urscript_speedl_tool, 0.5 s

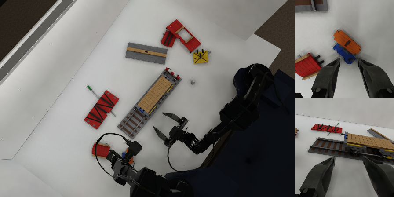R 55 1224 158, -75 29 60, 58 -16 80, 69. L -116 1264 -34, -1 100 1, 76 1 -65, 43. Camera 1280, 0 98 21, 100 0 0

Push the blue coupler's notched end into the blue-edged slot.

speedl(in_tool([0.000, 0.000, 0.000, 0.00, 0.00, 0.00]), a=5) # right
rq_move(0) # right
speedl(in_tool([0.001, 0.002, 0.004, 0.00, 0.00, 0.00]), a=5) # left
rq_move(98) # left
